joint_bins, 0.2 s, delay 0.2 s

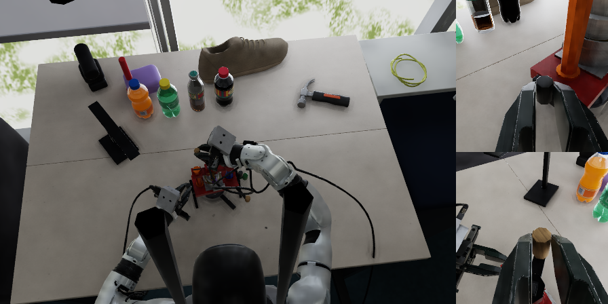R joints -82 -31 36 20 55 50 29, 387 58 220, 37 82 -43, 91 -41 -1, 15. L joints -19 51 -26 -10 -45 11 -4, 347 107 79, 80 -54 -25, -56 -83 -2, 13. Camera -27 12 1047, 44 -3 -90, -8 -100 -1

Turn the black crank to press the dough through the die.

130 122 129 129 126 125 135 0 128 128 128 128 128 128 128 0
